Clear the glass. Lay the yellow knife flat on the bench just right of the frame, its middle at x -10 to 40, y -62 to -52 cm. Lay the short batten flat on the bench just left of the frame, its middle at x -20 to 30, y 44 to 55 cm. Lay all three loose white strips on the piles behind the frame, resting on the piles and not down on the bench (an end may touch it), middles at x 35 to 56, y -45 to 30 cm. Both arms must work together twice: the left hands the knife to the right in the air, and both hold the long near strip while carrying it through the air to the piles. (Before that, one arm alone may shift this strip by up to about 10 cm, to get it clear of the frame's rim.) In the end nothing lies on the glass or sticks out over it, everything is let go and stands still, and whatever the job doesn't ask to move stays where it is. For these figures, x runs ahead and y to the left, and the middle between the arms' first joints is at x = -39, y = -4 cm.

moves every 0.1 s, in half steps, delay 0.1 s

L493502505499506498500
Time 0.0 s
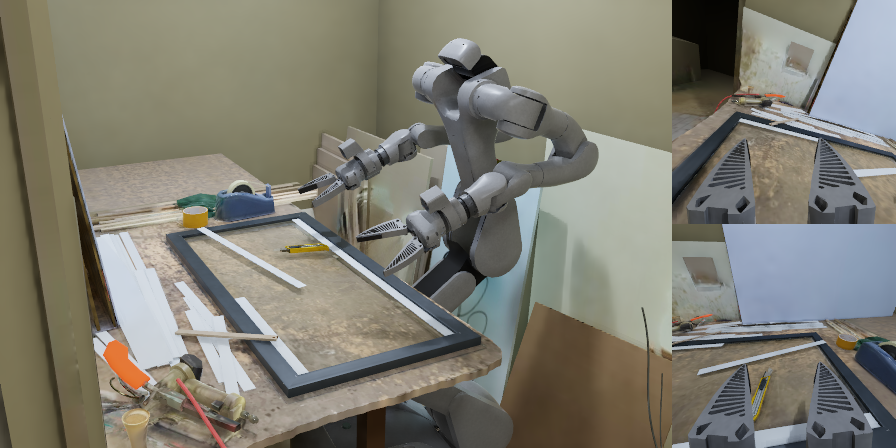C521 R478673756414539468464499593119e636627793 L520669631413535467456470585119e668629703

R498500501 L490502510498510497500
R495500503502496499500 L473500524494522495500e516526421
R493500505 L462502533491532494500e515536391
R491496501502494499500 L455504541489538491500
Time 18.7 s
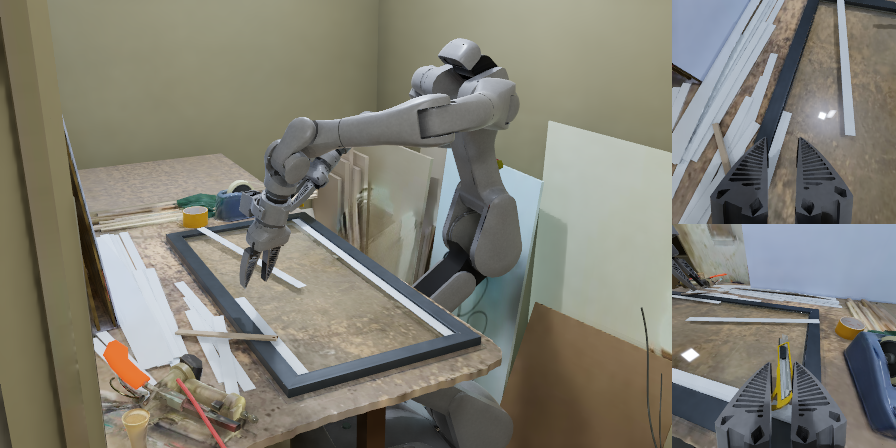C521 R460693796436558450437497578038e597648825 L450691638473594522567502574053e549575615

R493516571496522501500 L485514447503478501500
R490514567494522502500 L485516447501478502500
R489512566495520503500 L486516444500478500500
R489510566495520503500 L486516444502478499500
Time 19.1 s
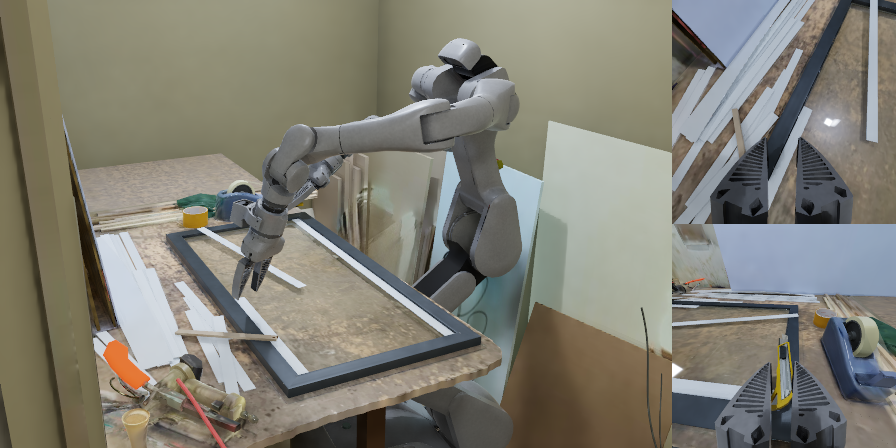C521 R458696808429556458448499586038e599650821 L446693627468593518555502583053e548578615

R489518561497518502500 L485516447503480501496e496524501
R488524557497514502500 L485516447503480501500e496526501
R488532550498508501500 L492522445502480499500
R490536538 L492520452501482497500
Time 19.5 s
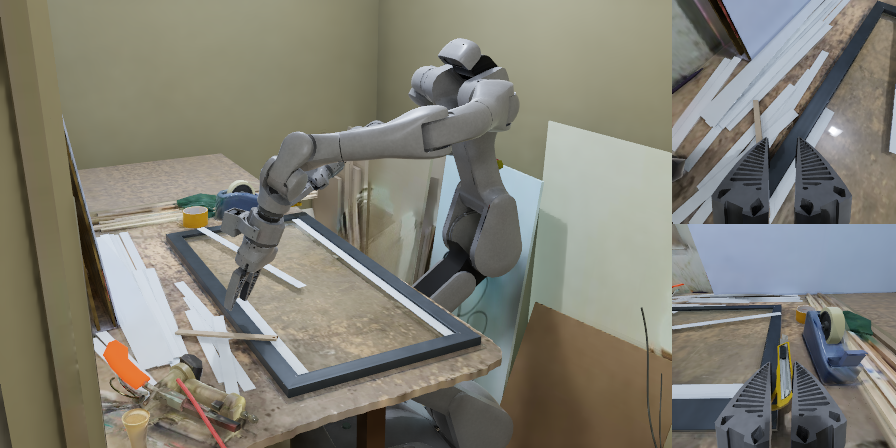C521 R456700818425554462455500590038e599651819 L442695617465592516543501590049e547581615

R491530523 L492514467500486500500
R495524513 L494510477500490500500
R498520508 L497510478502490499500
R499518506 L496508481502492499500
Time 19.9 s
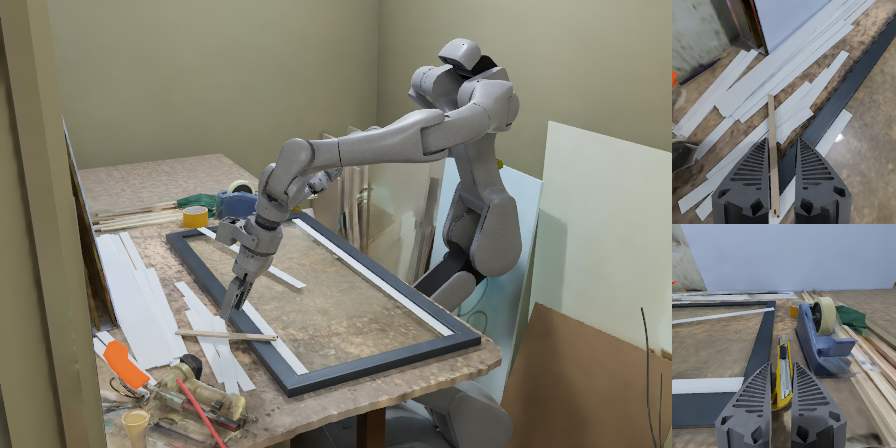C521 R455704821425554463456500590038e597652819 L441696611464592513536501593049e546583616

R499516506 L498506489502494499500
R501516504 L495504493
R501514504 L497504495500496500500
R499512503 L495504493
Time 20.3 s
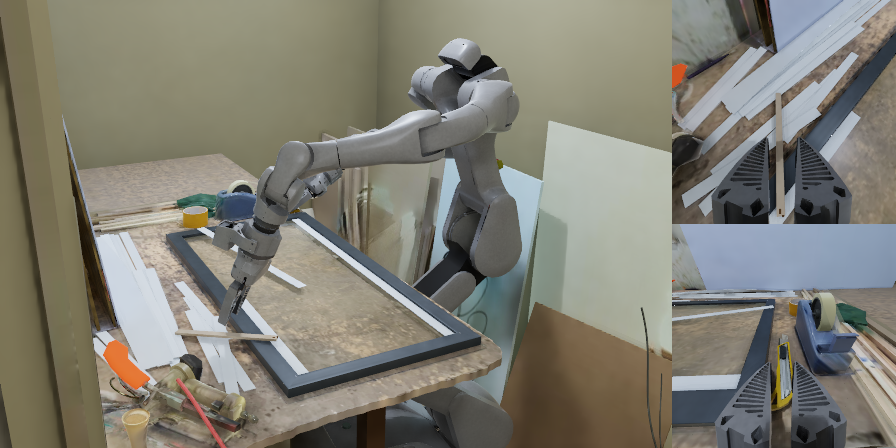C521 R455706821425554463456500590038e596653818 L440697609463592512533500594049e545584617

R501512502 L498506494500496500500
R501514502 L499506491
R502512503 L498504494502496499500
R502510503
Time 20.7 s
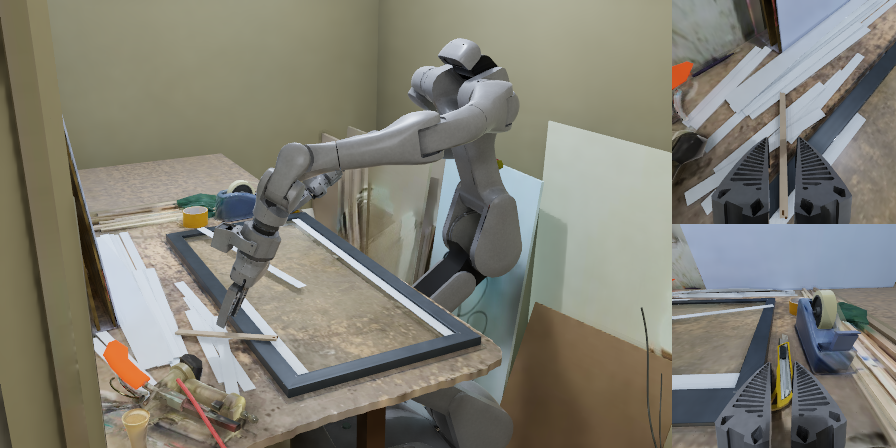C521 R454707821424554462455500590038e596653818 L439697607463592512530500595049e544584618

R502508503
R501508502 L502502503
R501508502 L502502503
R501508502 L502502503
R503506501
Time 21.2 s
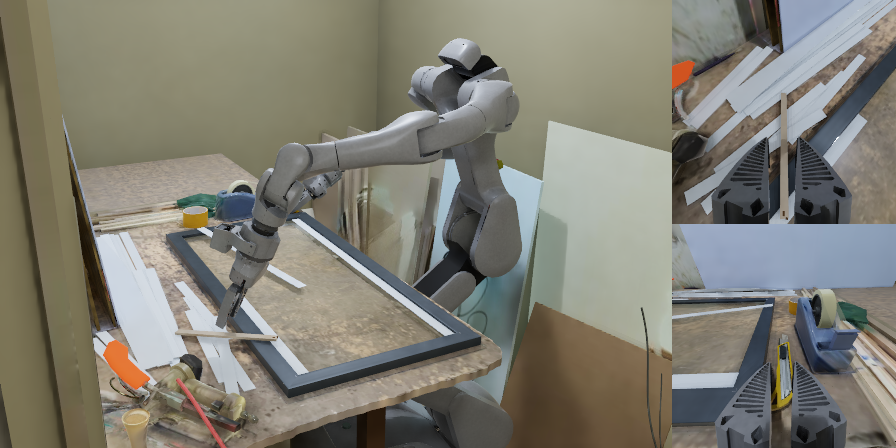C521 R454707821424554463456500590038e596653818 L439697607463592512530500595049e544584618

R503504501
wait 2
R501502502 L498504501
R499502506 L497508502
R497502507 L492518503500502500495
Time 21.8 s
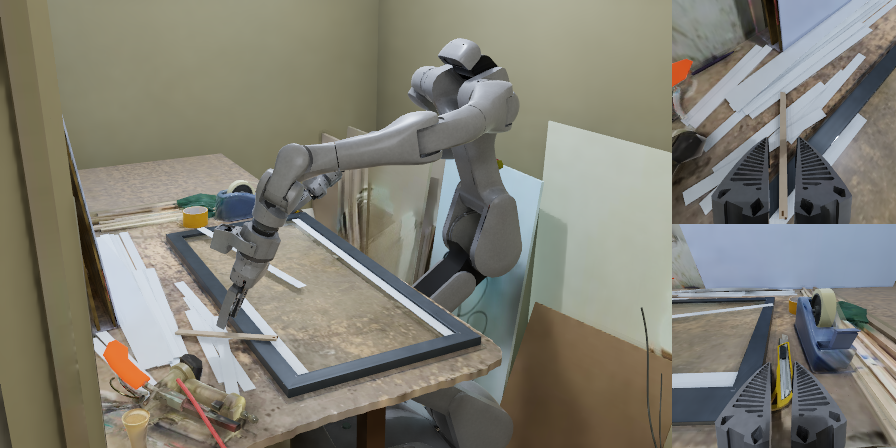C521 R454708822425554462455500589038e596653818 L439698607463592512530500595049e543585619

R497500507 L488524503498502501495
R496498505500500500514 L487530502498502501492
R496496505500500500511 L488534501498502501492
R497490502500500500508 L492530498498500501493
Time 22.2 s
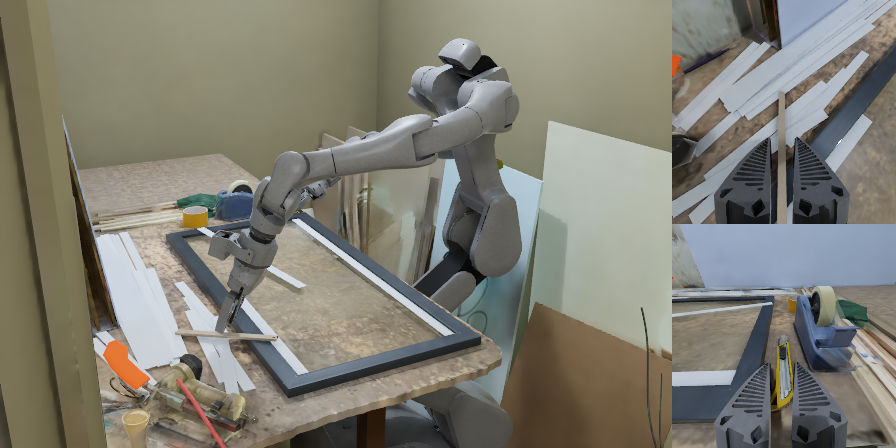C521 R454708823425555463455500589047e595653819 L437704609463592513531499595036e541588621

R499486498 L496526501
R501470497 L496516498
R499460496 L496508498
R501468497 L497504495
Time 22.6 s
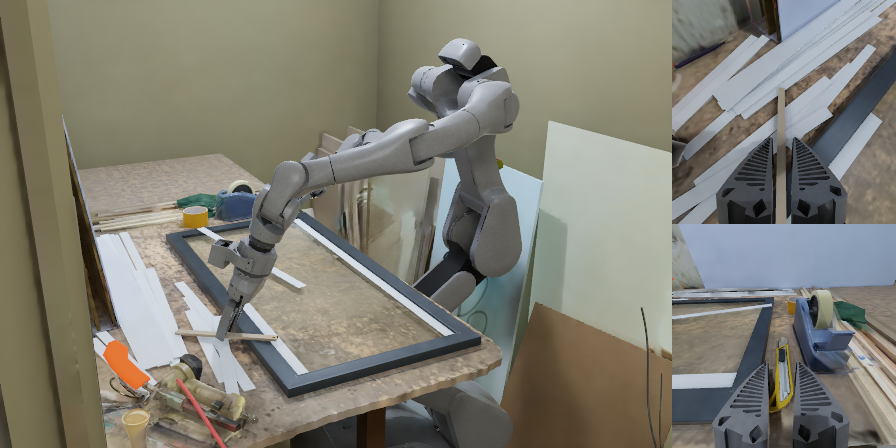C521 R454704822425555462455500589048e595653820 L437707609463592512530499595034e539590623

R499474498 L498502497498502501495
R499474498 L498500497498502501495
R501474497 L498500497498502501492
R501478497 L498500494500500500492
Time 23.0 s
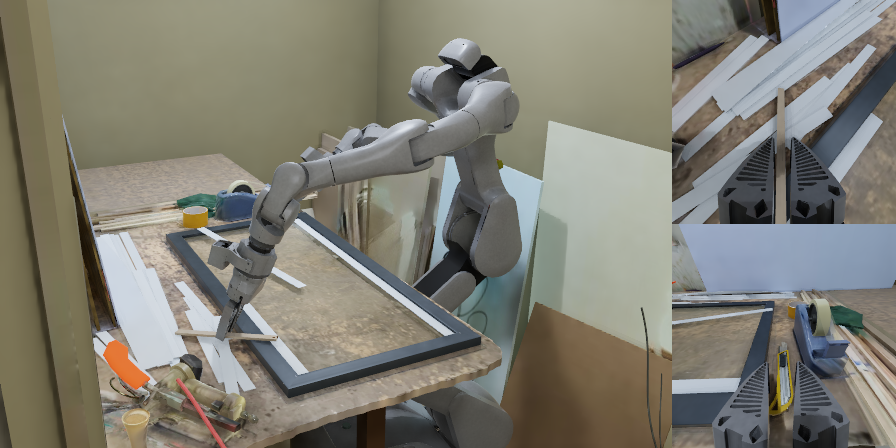C521 R454701822425555462455500589048e596652820 L437708609463592513531499595026e539590623

R499482498 L498500494500500500492
R499484498 L498500497497500499492
R499484498 L500500500498502501492
R499482498 L500500500500500500494
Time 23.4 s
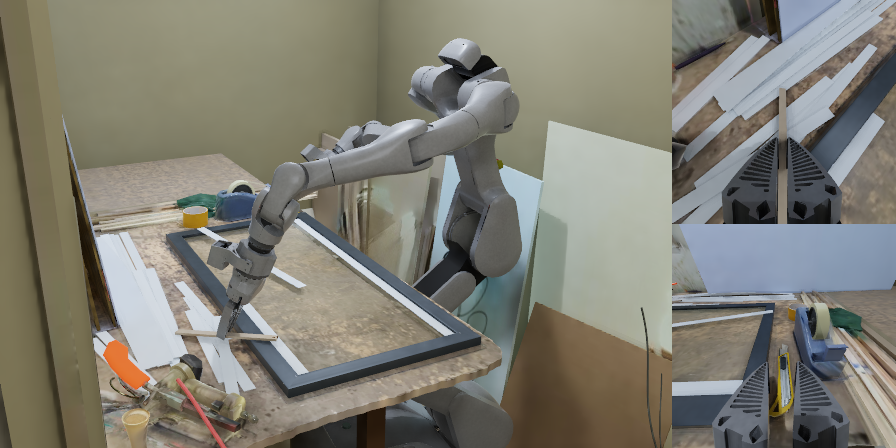C521 R454699822425555462455501589048e596651821 L437708609463592512531500595014e539591624

R499482498 L501498497500498500494
R499488498 L500500500500500500495
R499492498 L501500502500500500495
R499492498 L500498500500500500506
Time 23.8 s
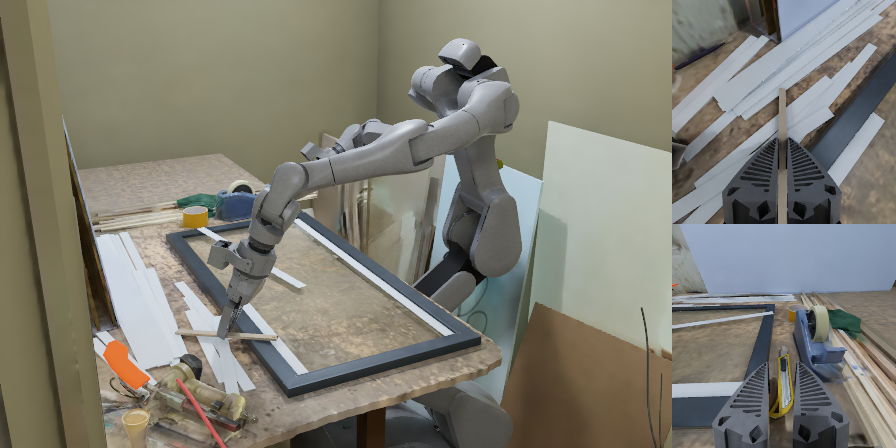C521 R454698822425555462455500589048e596651821 L437708609463592512531500595013e539591623

R499492498
R499492498
R500496500
hold
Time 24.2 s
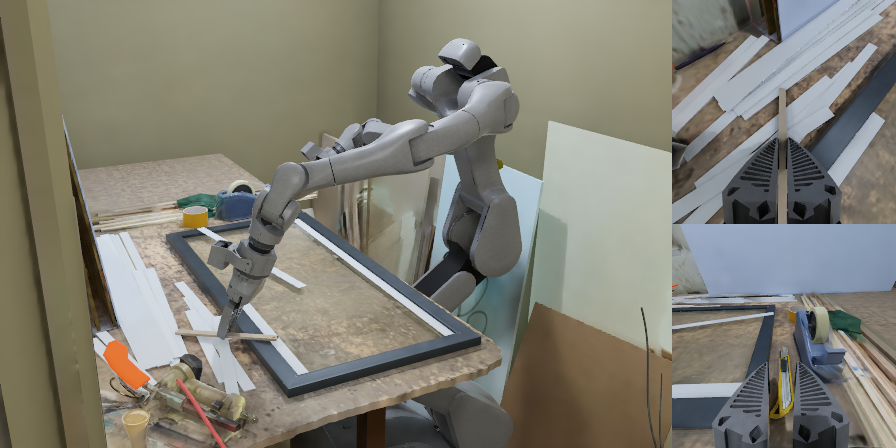C521 R454697822425555462455500589048e596651821 L437708608463592512531500595013e539590623

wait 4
R497498492 L500496500
R494498485502498499500 L500492500
R486498466505492497500 L501482497
R481496450505488494500 L502472496
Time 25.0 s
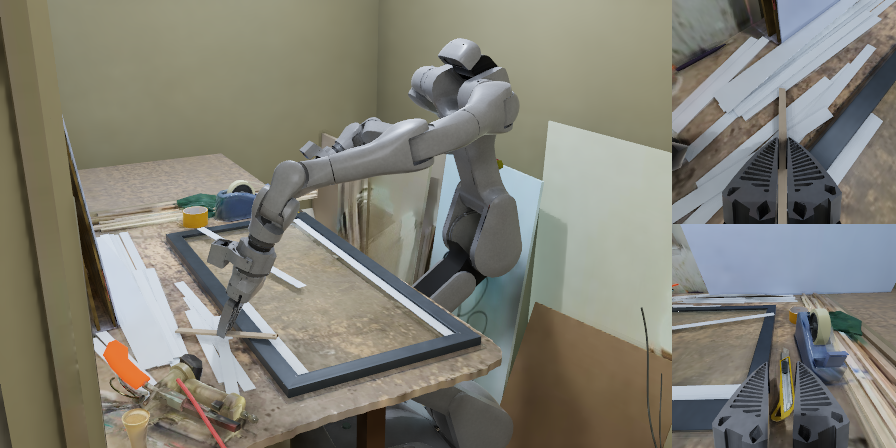C521 R453696818427557461453500588048e594651823 L437705609463592512531500595013e540589622

R476492444505486494500 L510470490500496500500
R475492442507486495500 L517474486501492502500
R474492440507486495500 L527482476501490502500
R473490443508486494500 L536488471501490502500
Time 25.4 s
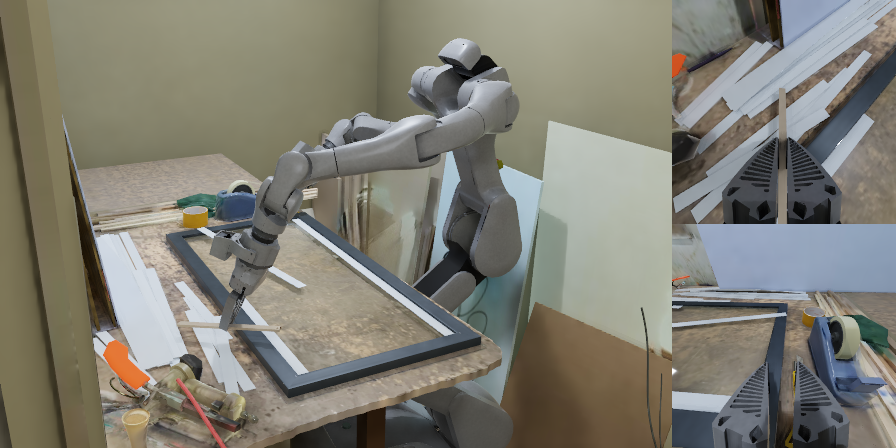C521 R449695806434561457445498583048e586650827 L441701606462592511527500596013e546587616

R472490444508486494500 L539492468499488503500
R472490442507486495500 L539494468499488503500
R472488442507488495500 L543498468501488502500
R472488442507488495500 L542498469501488502500
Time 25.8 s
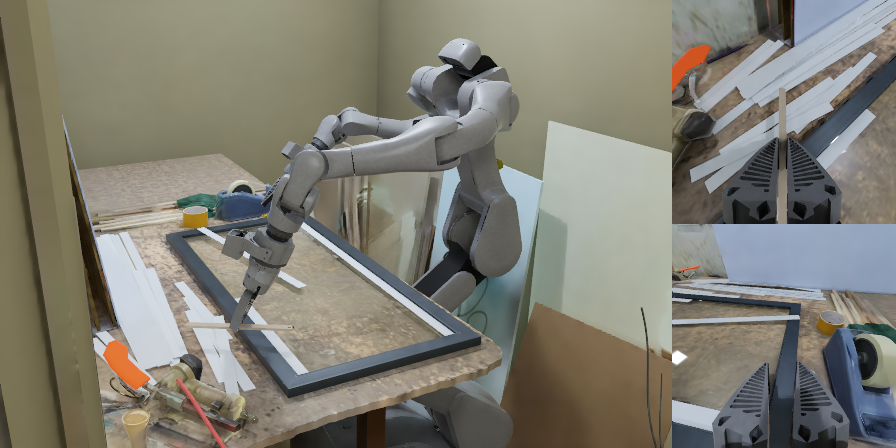C521 R445695797440566455438497579048e577649831 L447699601459591508520500598013e555586609

R472488442507486495500 L542498469500488500500
R472486442507486495500 L542498469500488500500
R473488446505488494500 L540498470501488502500e551510475
R471490450505488494500 L542498469501486502500e552512477
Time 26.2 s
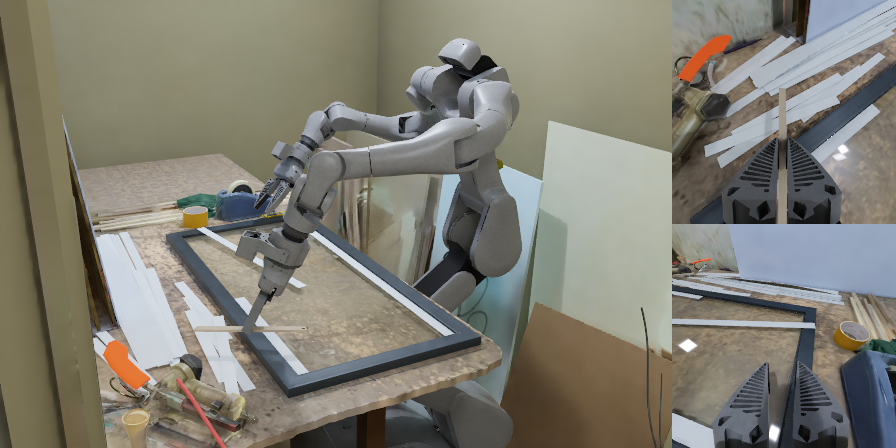C521 R440693783448571452430497571048e563647833 L454696595457590504511501599013e565586604

R469490451508488494500 L548506472500486500500
R468488449508488494500 L547504470500488500500
R466486450507488495500 L543500471501488502500
R466484453507488495500 L542498469501488502500
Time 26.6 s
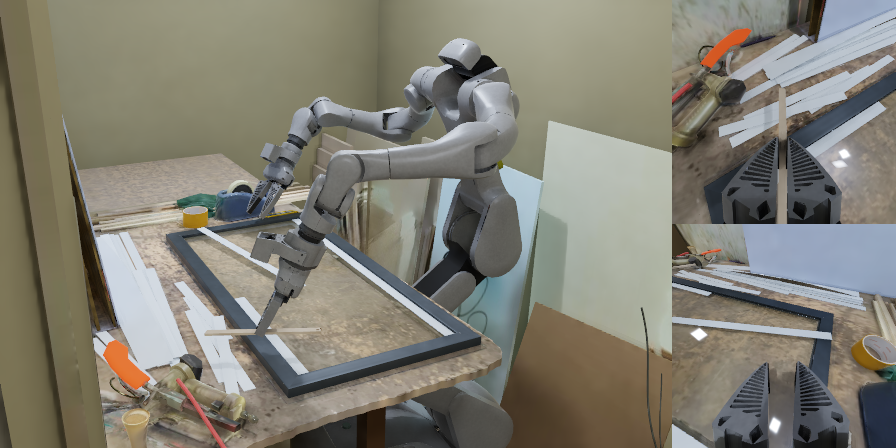C521 R437692773456575451424497565048e550644833 L462696590456590501504500600013e573587601

R466482453507488495500 L539496468501488502500
R464480452507488495500 L536494468499488503500
R463480453505490497500 L535496466499488503500
R461476454506490498500 L534500465501486502500
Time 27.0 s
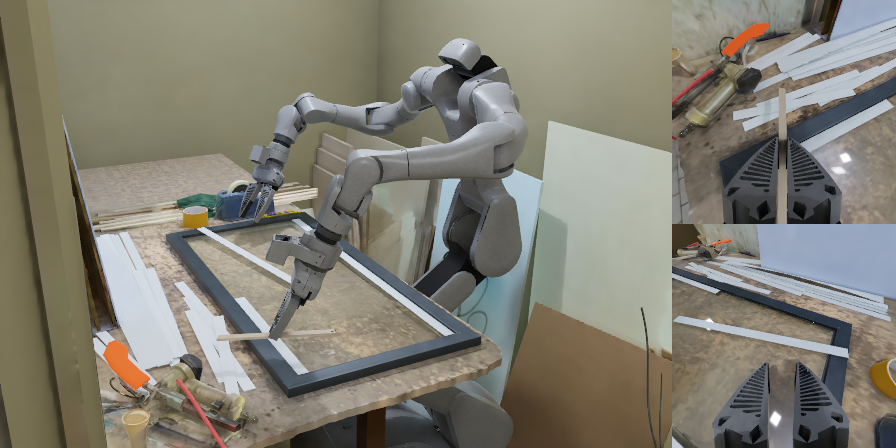C521 R433692760465580451417499556048e534638831 L470696584455589498495500600013e582586599

R462476451506490498500e421458484 L530500462501486502500
R459472451506490498500e420458479 L527502462498486501500
R452468458506490498500 L526502460498486501500
R453464452506490498500 L526502460500486500500
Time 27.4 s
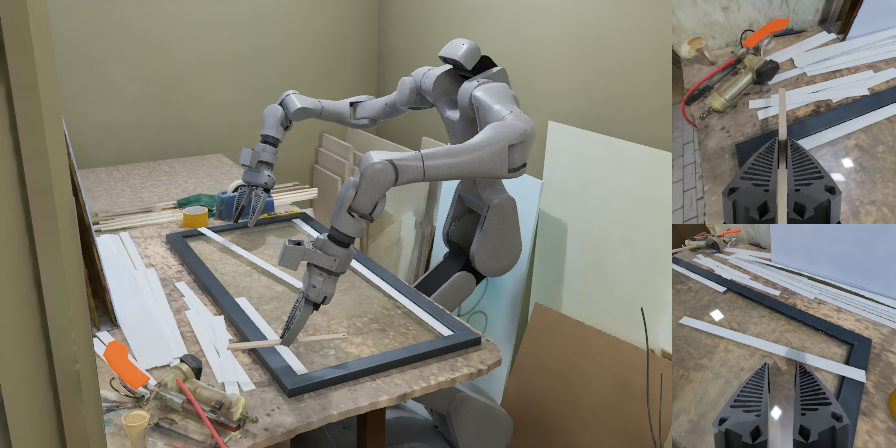C521 R430692750474583451413501549048e522633827 L475696577455589494486500599013e586586598

R456466457508486502500 L526502460501486502500
R465472456508482502500 L525502459501486502500
R477480467511474505500 L527502458500486500500
R488484472513468505500 L527500458498486501500
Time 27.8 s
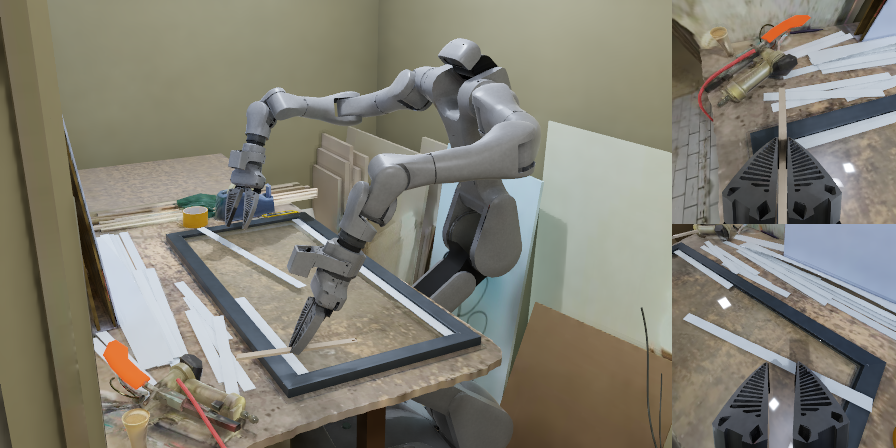C521 R427692742483588456406498533048e510628820 L481696569456589490477500597013e590586598

R495492479516466506500 L527500458498486501500
R495492479516466506500 L527502458500486500500
R499496477516464506500 L525502459501484502500e517510500
R499496477518464505500 L527502458501484502500e519510499
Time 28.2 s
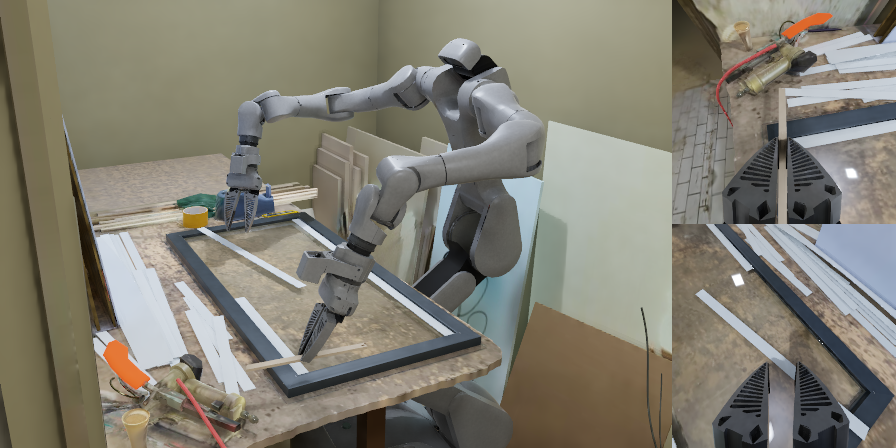C521 R430694739491593464401494508048e503623815 L485695561456588485468500595013e593586598

R501498477517464503496e465464473 L543524463501486497500
R500498476517466503500e465462473 L537516462501488497500
R491488477516466506500 L524512461500490500500
R496494476516464506500 L520518465500492500500
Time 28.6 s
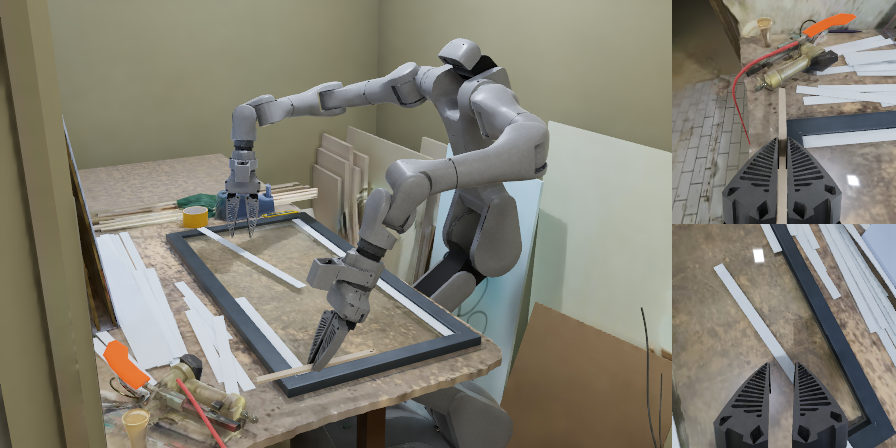C521 R432696735498597475402493482044e498619809 L491698555458589483461499592013e595587598

R504502478518464505500 L515530468
R505504479518466505500e473470468 L510532472
R499496484509478503500e479466480 L503524483
R491488484508480504500 L502520489
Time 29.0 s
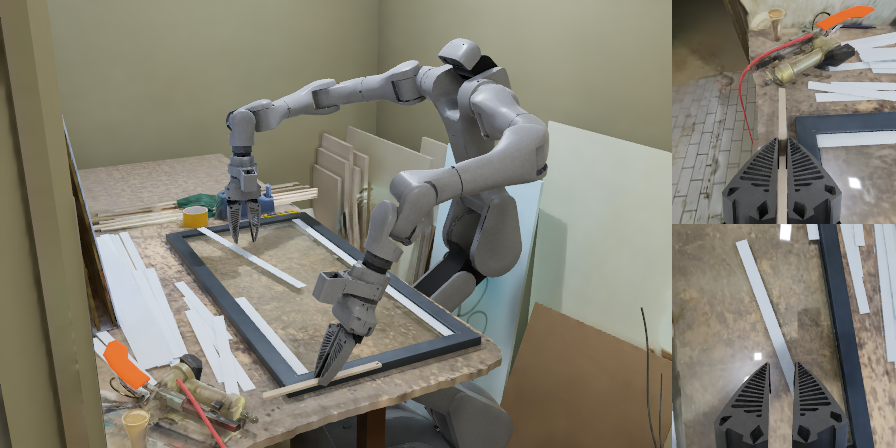C521 R435698731501599485408495461044e494615803 L493703551459589482460499591013e594588598

R494496487511478505500 L502522489
R499502488511478502500 L502522489
R494496495507488503500 L500514493
R494494492507488503500 L499512496
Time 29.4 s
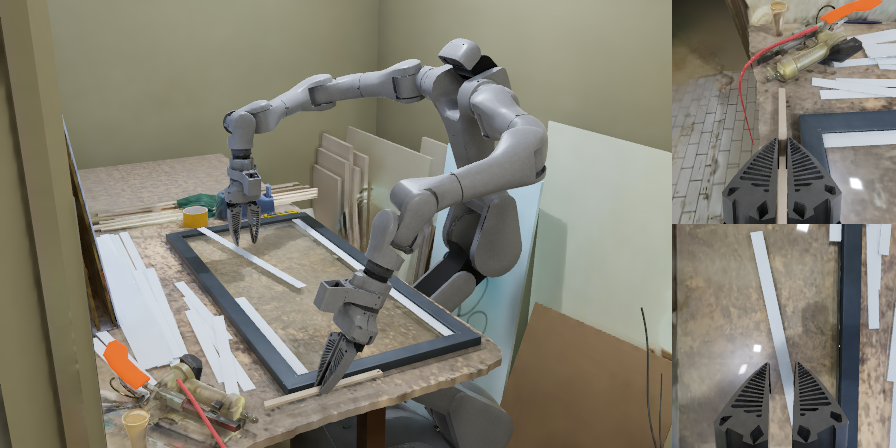C521 R436699729501600491414496450044e491611800 L494706550459589482460499591013e594590598

R501502494508486502500e486470483 L499512496
R499498491508486502500e485466481 L499512496e501516502
R489490488505486504500 L498512494e501516502
R492492491505490504500 L514528503
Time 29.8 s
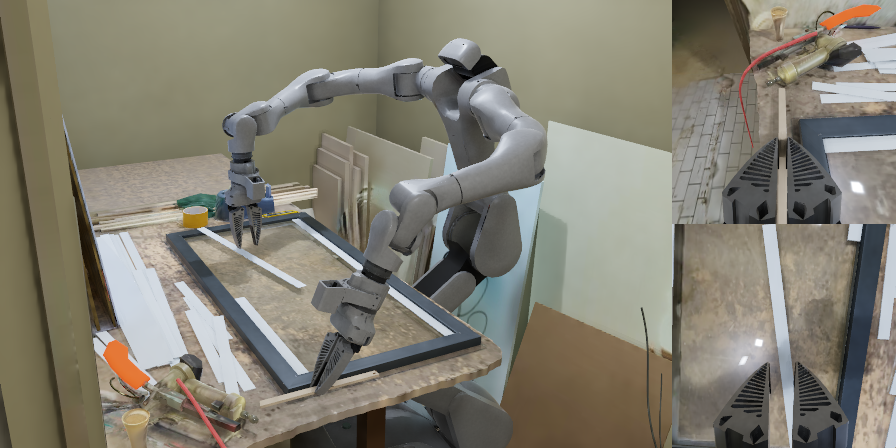C521 R437700728501600496418499442044e489608797 L492707549458589482459499591013e593591598

R496500498507490503500 L508518502
R497502499507488503500e489468483 L503510498
R496500501504492502500e490470490 L502508496
R481482494 L499504496
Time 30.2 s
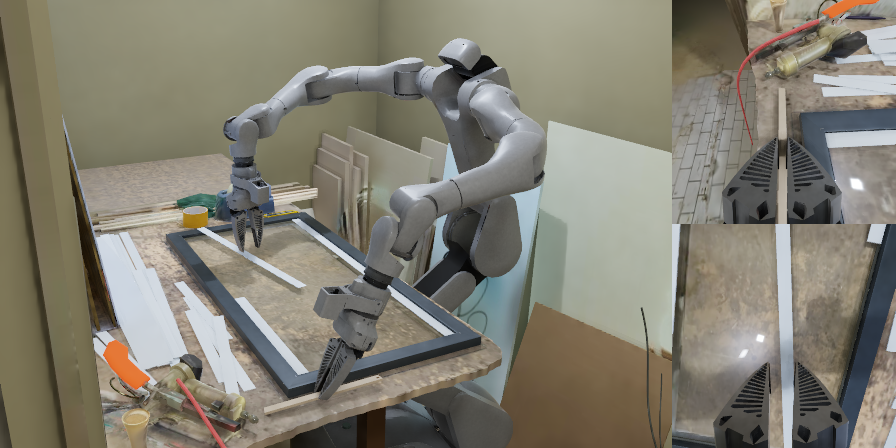C521 R438701727501600500423501437044e488605795 L494709550459589482460499591013e593592598

R487490499 L499502496
R491496501 L499502496
R491496501 L499502496
R491496501 L499500496
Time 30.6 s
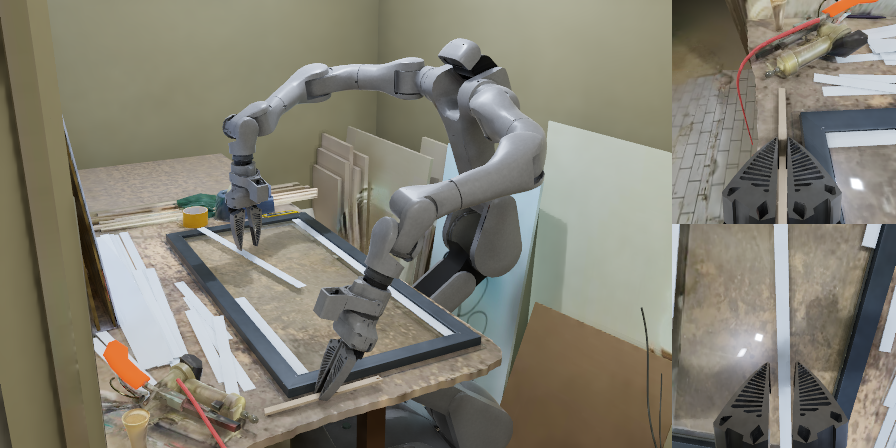C521 R437700727500600499423500437044e488604795 L493709550459589482460500591013e593592598

R494496502
R497498502
hold
hold
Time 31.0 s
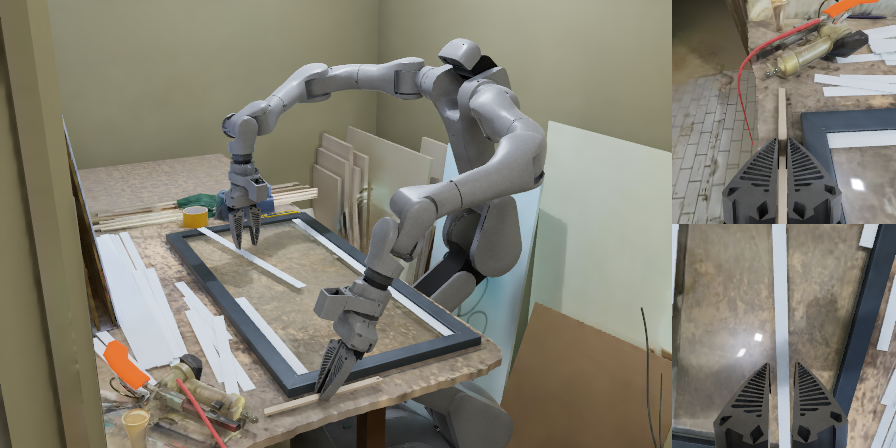C521 R437700727500600499423500437044e488604794 L493709549459589482460500591013e593592598

hold
R498508501 L500500500500498500514
R498516501 L500500500500498500514
R500530500 L498500504501500502510
R504542499e498494489 L498500504
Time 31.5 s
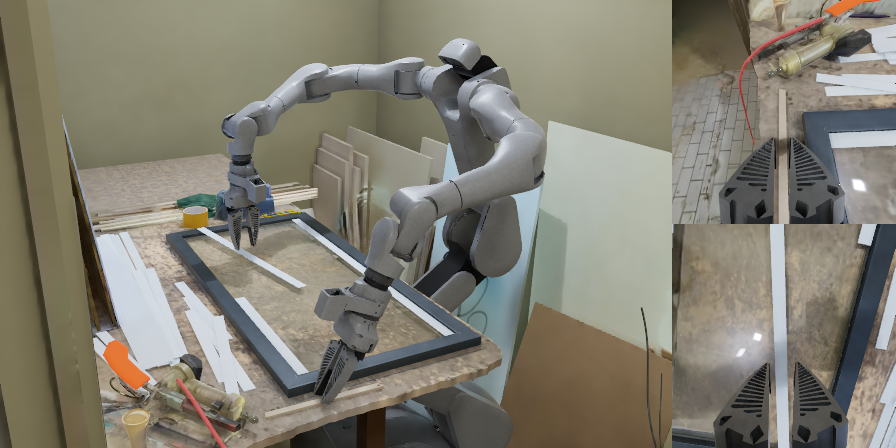C521 R436704727500600499422500437044e487603794 L493710549459589481459500591026e593592598

R506536501e495486489 L498494501
R495510493 L497488499
R498502494 L494474499
R504504499 L494466499
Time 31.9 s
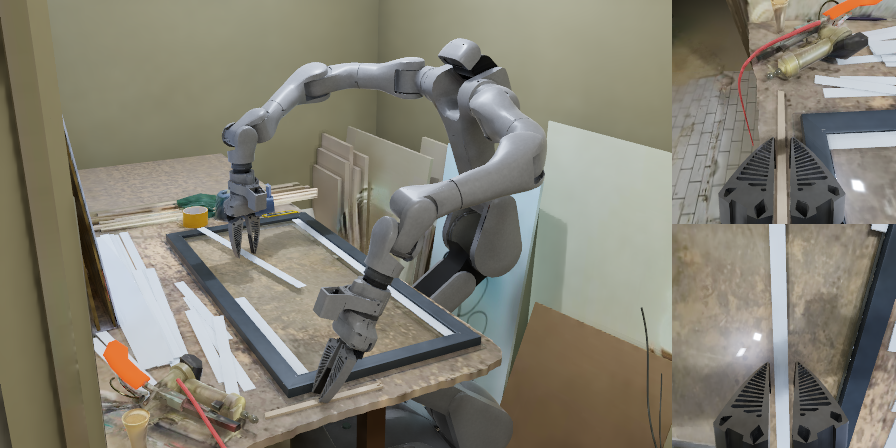C521 R436706727499600500423499437044e487602793 L493708549458589482459500591026e593592598

R504504499e495478493 L496472498
R504504499501500497495e494474492 L496476498
R499496496500500500495 L496478498
R499498496500500500492 L496480498
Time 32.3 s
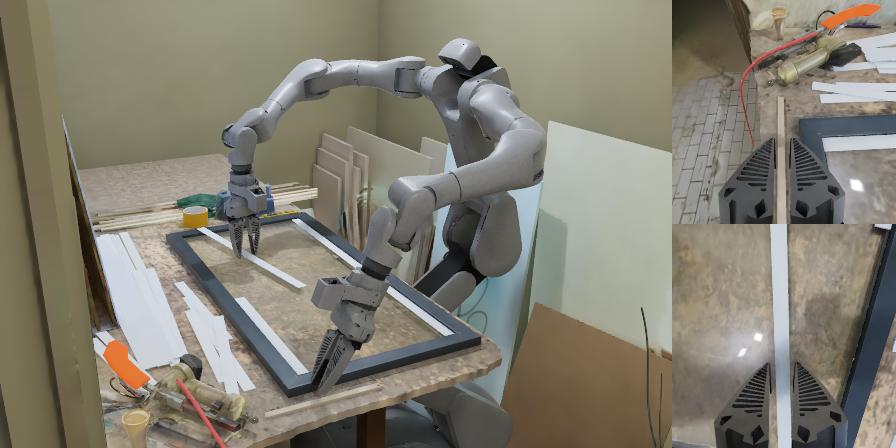C521 R436706727500600499422500437039e487600792 L492703549458589482459500591026e594590598

R504504502502500499492 L499484498
R506504501502500499492 L499486498e503508501
R504502502500500500492e497474495 L499490498e503510501
R499498498498502501492e495472496 L514512503
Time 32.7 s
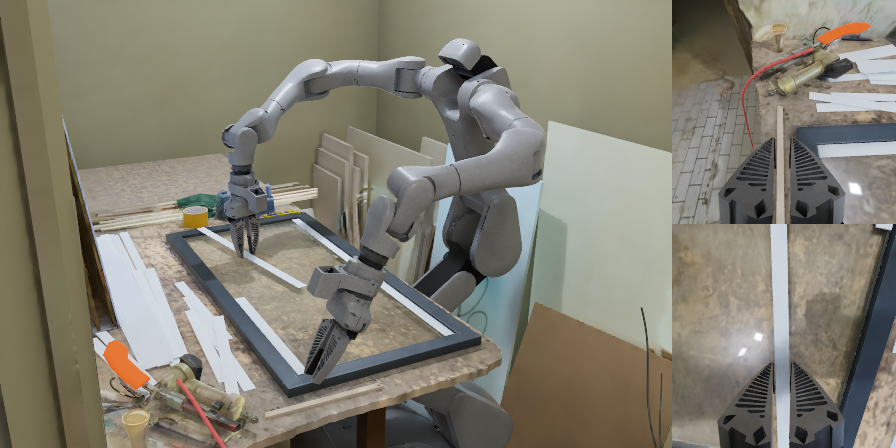C521 R436707727500600500422500437027e486599792 L490698548457588482459499591026e594590598

R497496499500500500492 L510502500
R498498497500498500492 L502492496
R499498498500500500495 L502494496
R498500501500500500495 L502498496
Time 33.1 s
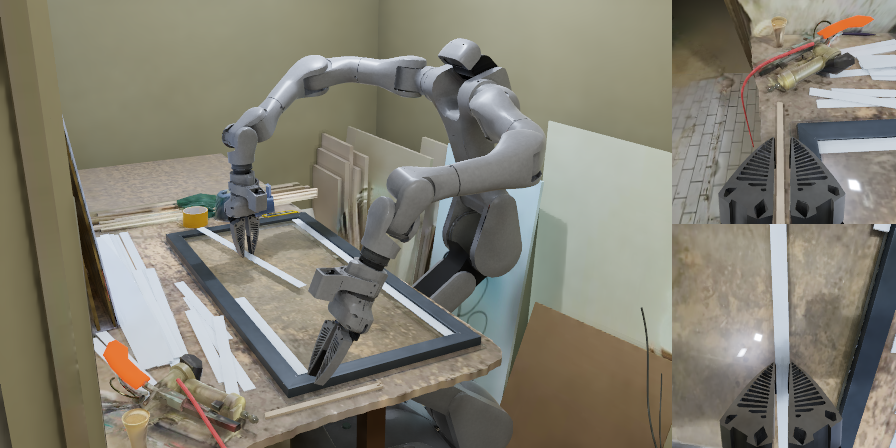C521 R436707727500600500422500437023e486597792 L491699549458589482459499591026e594590598

R498500501500500500506 L502498496
hold
hold
hold
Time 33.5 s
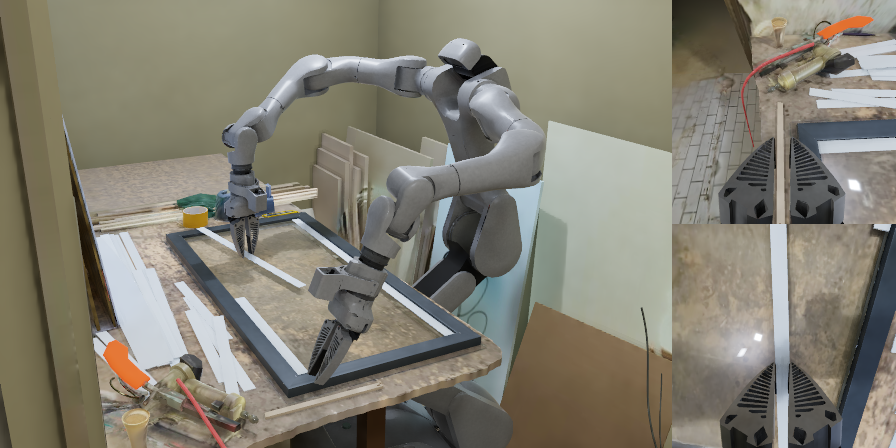C521 R436707727500600500422500437023e486596792 L491698549458589482459499591026e594590598

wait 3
R500492500 L498500501
R500486500 L498500504499502498500
R496474498499500503500 L493500512498506497500
R493466497498502504500 L490500517498510497500
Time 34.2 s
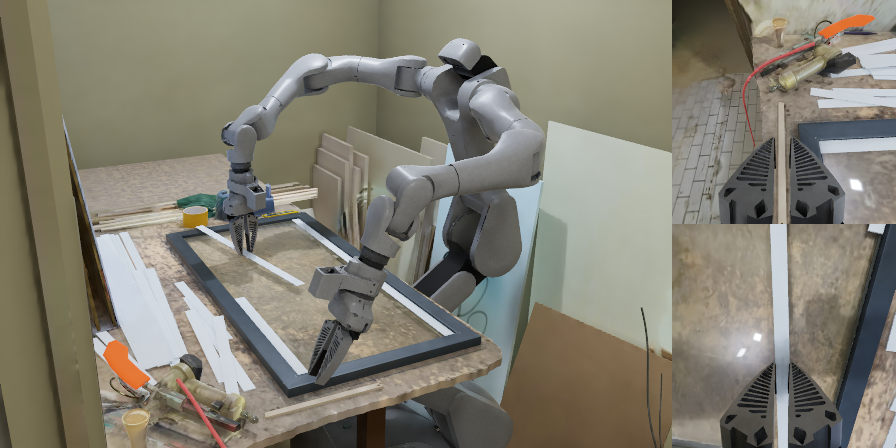C521 R435704727499600499422499437023e486595792 L491698548459589481460501592026e594590598

R475474493494504509500 L486502526498514497500
R460484488492504513500e501482509 L484502530496516498500
R451492485490504517500e501488509 L482500534495518496500
R447492483490504517500 L482500534497520495500
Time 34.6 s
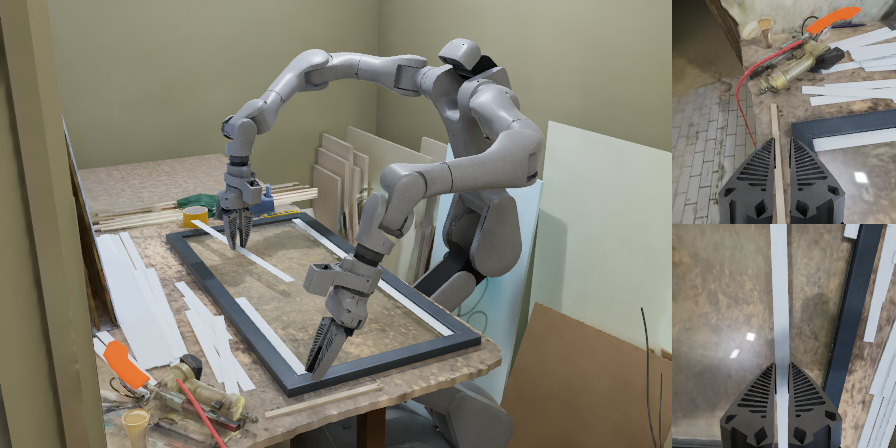C521 R428701725491599494421489440023e486593794 L489698553460590482470505595026e592590598

R448496485490504517500 L480500535497520495500
R445498484488506518500 L479500536495518496500
R448502487488506518500 L479500536495518496500
R450504488490504517500 L480502535497520495500
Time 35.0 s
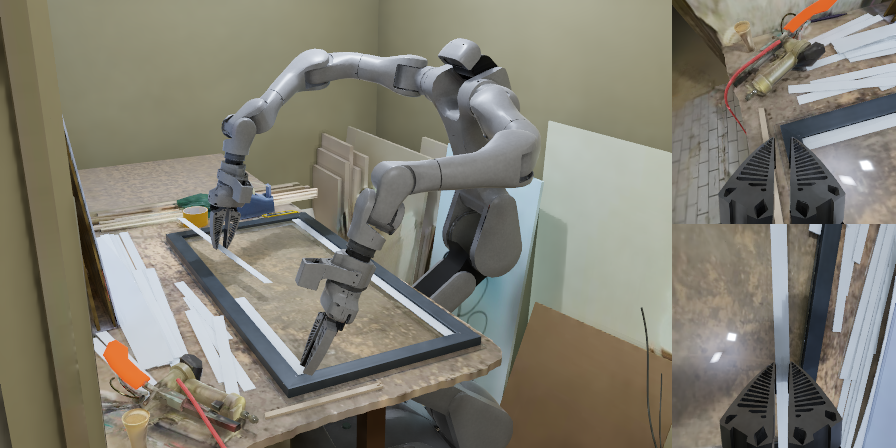C521 R414699721476596485421472445023e487594796 L485698559461591484484510598026e589591598

R452502487490504517500 L480500535497520495500
R449502486490506517500 L480498535497520495500
R449504486490506517500e506532508 L480498535495520496500
R449504486490506517500e506536505 L479498536495518496500
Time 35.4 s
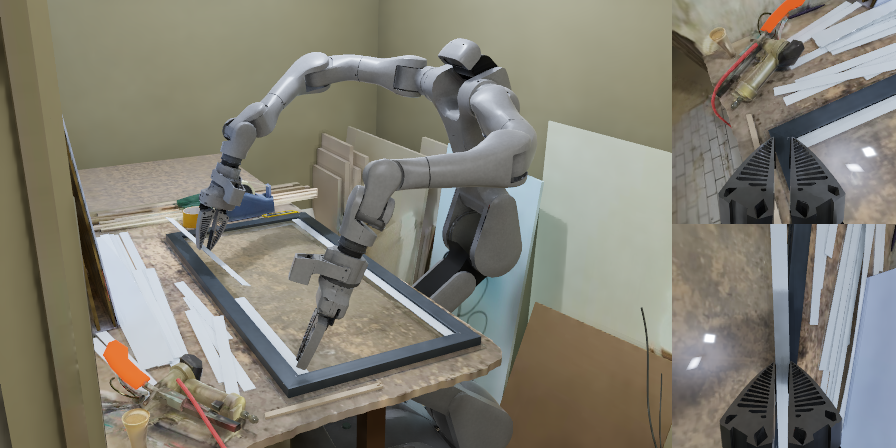C521 R403698716463591479424458450023e488598797 L482698564462591486498515599026e586590598

R451512495490506517500 L482500537497518495500
R446508496491506518500 L482500537497520495500
R445504494491506518500 L480498535495520496500
R446504491490506517500 L479498536495520496500
